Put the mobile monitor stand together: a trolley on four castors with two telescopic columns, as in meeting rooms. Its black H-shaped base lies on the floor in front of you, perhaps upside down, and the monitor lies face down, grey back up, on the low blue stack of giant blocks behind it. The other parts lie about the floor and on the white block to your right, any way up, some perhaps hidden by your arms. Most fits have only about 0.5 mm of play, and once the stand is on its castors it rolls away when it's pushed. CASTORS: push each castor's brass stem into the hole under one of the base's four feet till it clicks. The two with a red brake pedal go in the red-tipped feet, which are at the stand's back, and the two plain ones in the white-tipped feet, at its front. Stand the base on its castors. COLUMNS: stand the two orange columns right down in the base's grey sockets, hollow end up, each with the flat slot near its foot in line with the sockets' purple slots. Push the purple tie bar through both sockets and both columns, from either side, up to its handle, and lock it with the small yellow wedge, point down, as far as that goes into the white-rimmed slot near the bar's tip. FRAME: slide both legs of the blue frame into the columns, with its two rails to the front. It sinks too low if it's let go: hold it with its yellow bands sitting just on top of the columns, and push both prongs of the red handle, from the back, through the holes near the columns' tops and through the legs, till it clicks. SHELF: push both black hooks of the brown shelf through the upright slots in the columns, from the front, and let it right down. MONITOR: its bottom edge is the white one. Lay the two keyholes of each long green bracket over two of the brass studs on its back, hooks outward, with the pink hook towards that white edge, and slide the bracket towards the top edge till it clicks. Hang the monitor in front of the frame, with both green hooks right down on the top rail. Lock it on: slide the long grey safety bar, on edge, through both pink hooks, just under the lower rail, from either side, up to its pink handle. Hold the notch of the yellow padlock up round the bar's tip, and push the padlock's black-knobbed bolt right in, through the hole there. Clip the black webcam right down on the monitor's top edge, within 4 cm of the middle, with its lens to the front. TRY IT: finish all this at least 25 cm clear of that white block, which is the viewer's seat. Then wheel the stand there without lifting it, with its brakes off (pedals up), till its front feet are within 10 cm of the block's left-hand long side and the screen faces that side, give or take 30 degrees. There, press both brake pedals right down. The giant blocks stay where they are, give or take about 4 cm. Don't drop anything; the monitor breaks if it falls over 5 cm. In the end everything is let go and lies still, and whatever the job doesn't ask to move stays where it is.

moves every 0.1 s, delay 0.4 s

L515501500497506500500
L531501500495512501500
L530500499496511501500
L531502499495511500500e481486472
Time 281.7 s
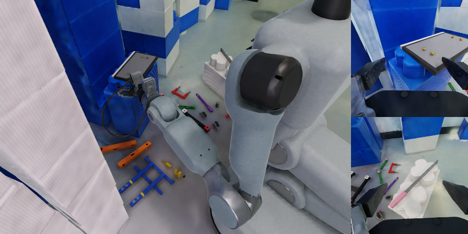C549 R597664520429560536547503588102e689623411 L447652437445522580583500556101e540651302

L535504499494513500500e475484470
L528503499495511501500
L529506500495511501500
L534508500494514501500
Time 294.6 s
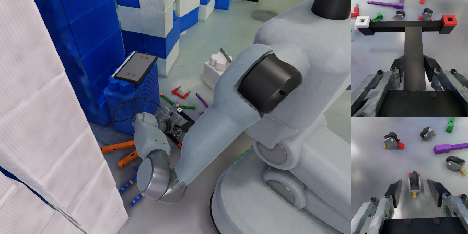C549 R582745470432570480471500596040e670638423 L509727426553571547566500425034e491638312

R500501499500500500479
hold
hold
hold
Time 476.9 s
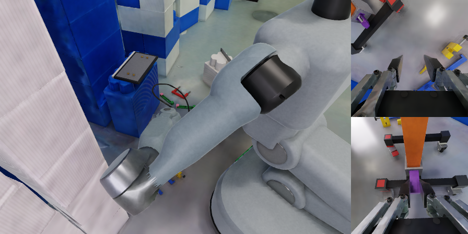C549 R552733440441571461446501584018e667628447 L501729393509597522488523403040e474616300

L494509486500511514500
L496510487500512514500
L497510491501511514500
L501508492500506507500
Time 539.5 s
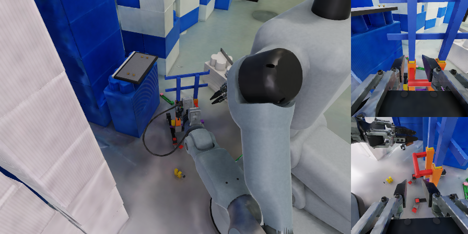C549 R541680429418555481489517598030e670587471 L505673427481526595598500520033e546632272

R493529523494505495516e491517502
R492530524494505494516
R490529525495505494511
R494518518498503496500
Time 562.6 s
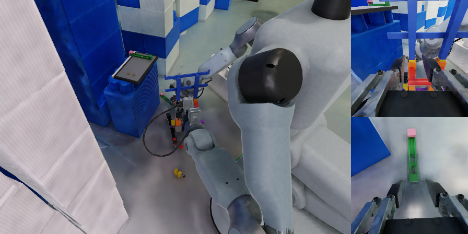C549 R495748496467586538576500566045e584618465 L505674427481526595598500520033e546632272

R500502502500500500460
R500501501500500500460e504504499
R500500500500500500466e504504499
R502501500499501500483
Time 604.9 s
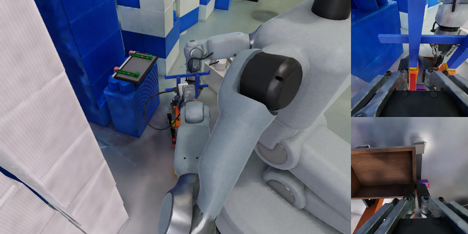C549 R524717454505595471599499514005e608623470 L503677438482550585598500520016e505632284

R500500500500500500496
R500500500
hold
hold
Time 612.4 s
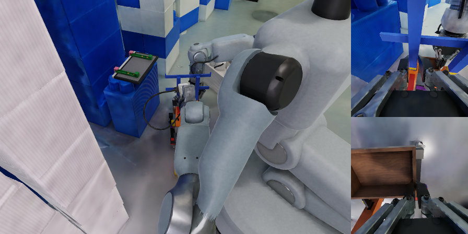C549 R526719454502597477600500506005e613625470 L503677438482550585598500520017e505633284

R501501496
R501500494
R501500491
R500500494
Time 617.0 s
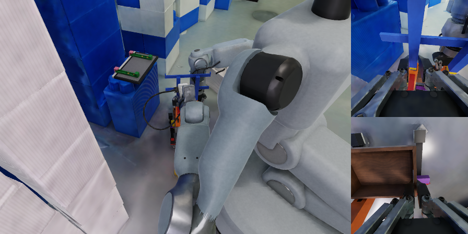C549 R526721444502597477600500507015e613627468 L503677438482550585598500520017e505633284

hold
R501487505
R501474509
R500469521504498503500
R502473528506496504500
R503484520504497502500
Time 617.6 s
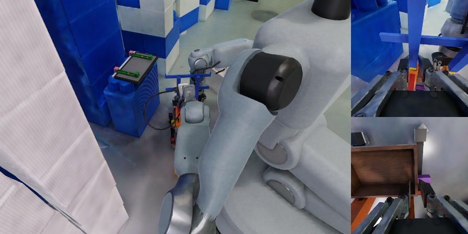C549 R527720444503597477600499507018e614626468 L503677438482550585598500520017e505633284

R503488522504497503500e509484512 L503500504500501500490e493499504
R507489529506495504500e515480514 L507501509500503500490e491502509
R510488536508495504500 L508501511500504500490
R508488533508495504500 L509501512500504500490
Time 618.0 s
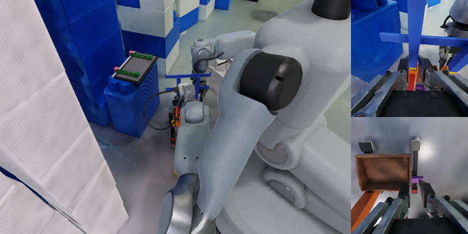C549 R528710452501598482599501510018e618621473 L503677438482550585598500520017e504633284

R508488533507494505500 L511501515500504500490
R508489533507494504500 L512501515500504500490
R509489533507495504500 L512502515500505500490
R507488533507494505500e518479509 L512502516500505500490e490505517
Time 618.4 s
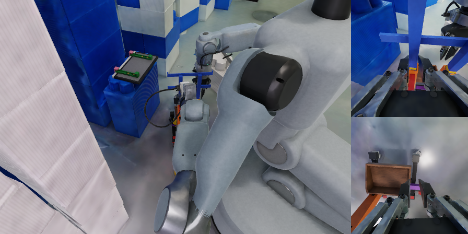C549 R532706464496599491598505518018e624615476 L506677442486550586599500516017e503634288

R509488533507495504500e518478508 L511501515499504501490e489504517
R509487534508495504500 L512502515499504501490
R508488533508494504500 L512502516500505500490
R509489532507495504500 L511502515500505500490
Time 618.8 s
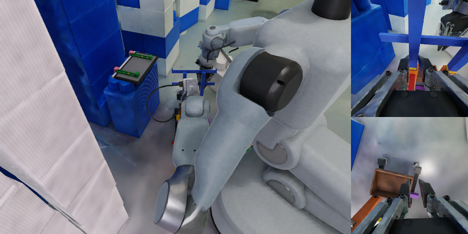C549 R535702477490599499596510527018e632610479 L511677449492549587600500510017e501637293

R504493518504497502500 L505502509
R502497506 L506502510499503501490
R498498501 L509502513499504501490e489501517
L510502514500504500490e488500518
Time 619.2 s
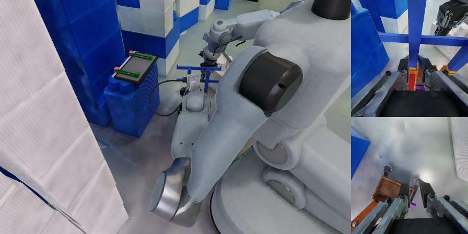C549 R539698491484598509593512535018e638604480 L516677455497550587600500503017e499639300

L505502508
L503502507
L504502507499502500490
Re499494503 L504502507e490497510
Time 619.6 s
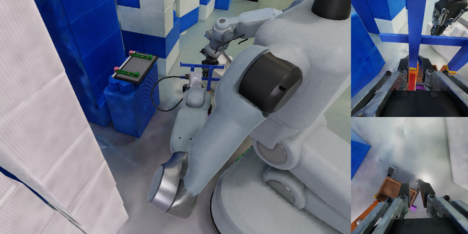C549 R540697492484598510593511536018e640602481 L520677459502550587600500498017e497640305

Re500494503 L502502506500502501490e488496509
L502502505
L502502505499501501490
L502502506499501500490
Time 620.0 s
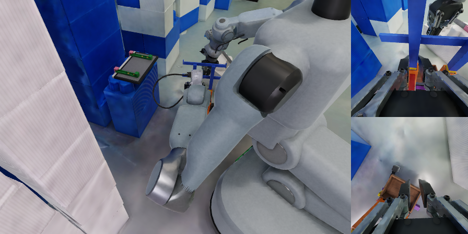C549 R539697492484598510592511537018e640602481 L523677462504550587600499496017e495640309

L501502504e491496506
L499502501e491495503
L497502499
L497502499
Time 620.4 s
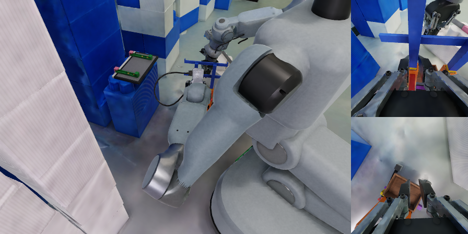C549 R539697492484598510592511537018e640601481 L525677464506550586600500493017e493640312

L497502499
L497502499
L497502499
L498502499
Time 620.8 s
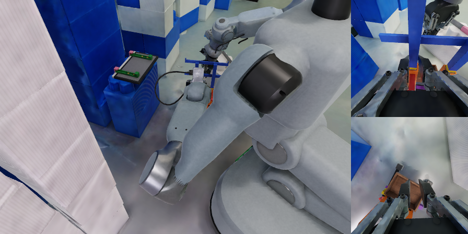C549 R539697492484598510592511536018e640601481 L525677465506550587600500493017e491639313

L498502500
L498502500
L499502500
L499502499
hold
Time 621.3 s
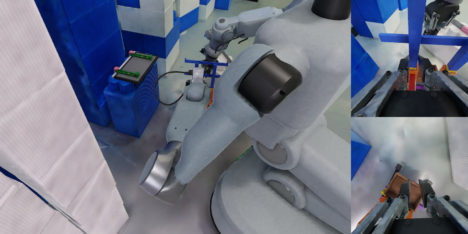C549 R539697492484598510592511536018e640601481 L525677465506550587600500493017e491639313

hold
hold
hold
hold
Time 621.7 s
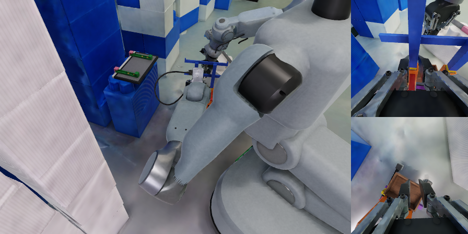C549 R539697492484598510592511536018e640601481 L524677465506550587600500493017e491639313

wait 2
L499501500500500500518
L499501500500500500518
L500501500500500500515
L503496501501501500505
L503496501
L502496501
L502496502
L502488489
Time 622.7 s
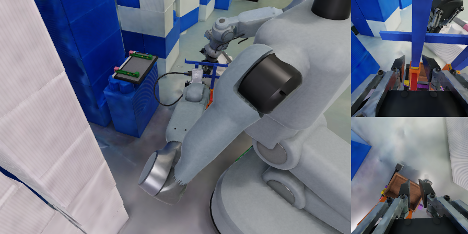C549 R539697492484598510592511536018e640601481 L524679464506551586600500493033e491639312

L501481476
L501483482
L510485485497498498500
L517485481493496496500e500499498
L530483483492494493500e507508507
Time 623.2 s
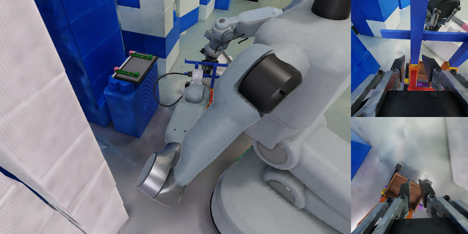C549 R539697492484598510592511536018e640601481 L523677459506551586600501493033e490637310

L535487486489493492500
L530489493493497493500
L527488493494496494500
L528492488489493493500
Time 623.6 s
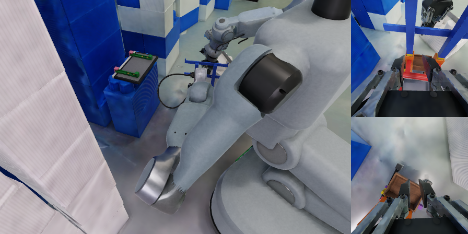C549 R539697492484598510592511536018e640601481 L527674451502560580600496501033e491637307

L528488494494498494500e488499529
L524487495494498494500
L528490488488495492500
L523487496494498494500e502505527
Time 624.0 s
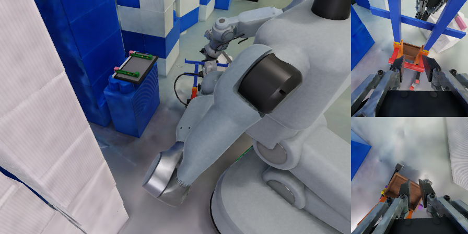C549 R539697492484598510592511536018e640601481 L539673445502572569598486512033e494641315

L510482502495502497500e487494531
L507481499490505498500
L495472512495511502500
L480472521498515507500e432434549
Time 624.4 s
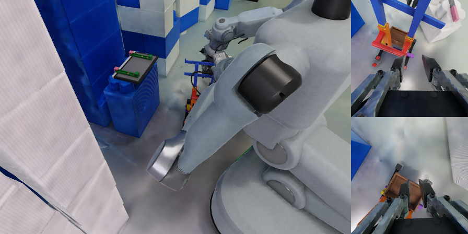C549 R539697492484598510592511536018e640601481 L549670442506579560596479518033e493643328

L466476522500515511500e426412543
L465478523501515512500
L474486514500509509500
L474487514500509509473
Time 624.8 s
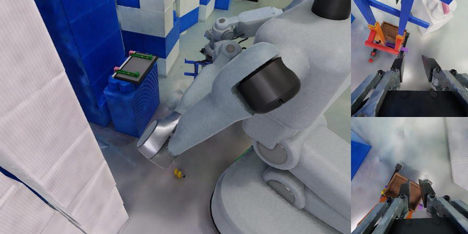C549 R539697492484598510592511536018e640601481 L549663442514586549598481506033e481631343

L476487513499513508473e473401518
L470486514500509509481e483415513
L468487513500509510500
L471487512499512509500
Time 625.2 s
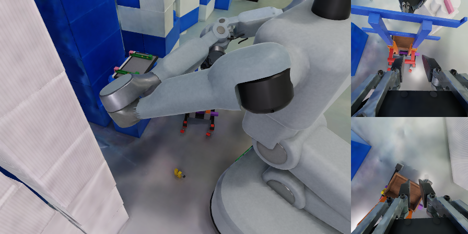C549 R539697492484598510592511536018e640601481 L540658449513588546599492488025e462599354

L471486513500509509500
L469488511499509509500e512432508
L470489510498511509500e518432508
L465487513499509510500
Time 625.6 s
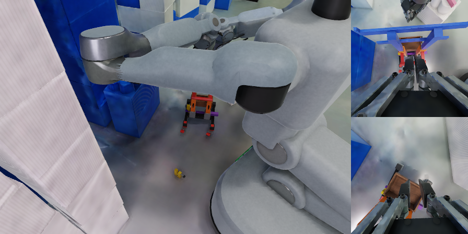C549 R539697492484598510592511536018e640601481 L529653454511589543596502472003e458568359

L466489510499509508500
L466491508498511507500e513466499
L463490509498510508500e514468500
L462490508499509507500
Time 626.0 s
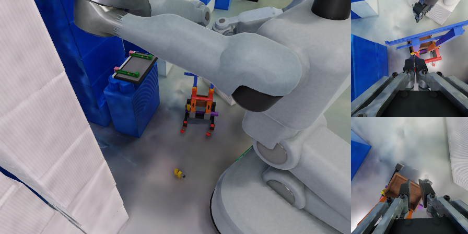C549 R539697492484598510592511536018e640601481 L517648459506591541590513459003e462543361

L463492506499509505500
L463493505499509504500e513476500
L476494504500505503500e517475505
L473495502499505504500
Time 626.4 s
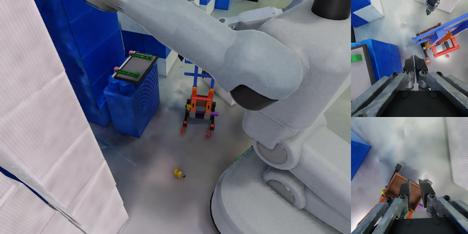C549 R539697492484598510592511536018e640601481 L503645461503593538581520445003e467532361

L470498500499508503500
L462497502499508503500
L475497501499505502500e508489503
L475497501500505501500e507492502
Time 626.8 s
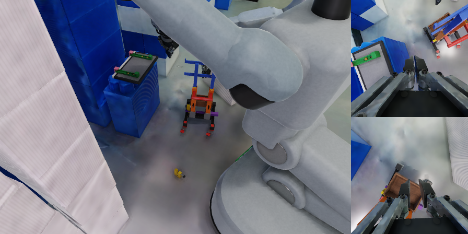C549 R539697492484598510592511536018e640601481 L492643462503593536574522436003e470525361

L471499498500508501500
L460500497500507501500
L475500498500504501500
L476501498500504500500
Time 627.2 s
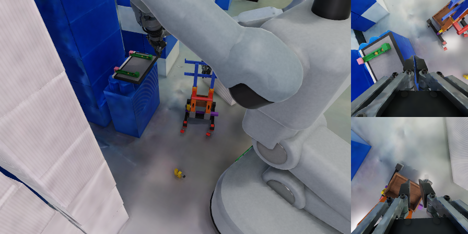C549 R539697492484598510592511536018e640601481 L481642463504594535566524429003e471523361

L473501497500508499500
L461502496500507500500
L474502498500504500500e492512496
L476502497501504499500e490514495
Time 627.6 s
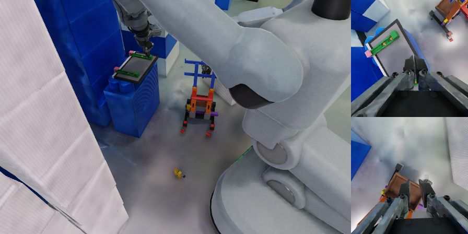C549 R539697492484598510592511536018e640601481 L469642462507594535559524423003e470524360

L474502497502507498500
L465502495501507499500
L475502496500504499500
L475502497501504499500
